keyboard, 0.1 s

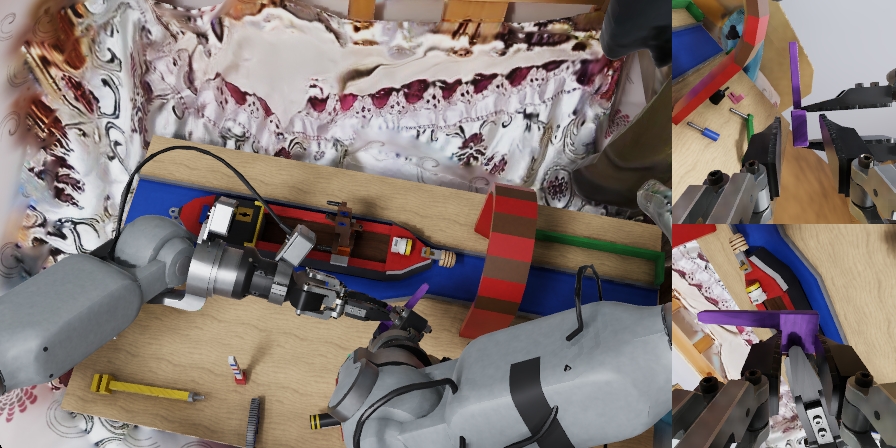R 67 955 290, 1 82 57, -59 46 -66, 23. L 59 960 300, 96 17 -23, 1 -82 -58, 25. Camera 1290, 0 92 40, 100 0 0

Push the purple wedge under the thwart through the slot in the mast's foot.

R> x23 L> d2 x5
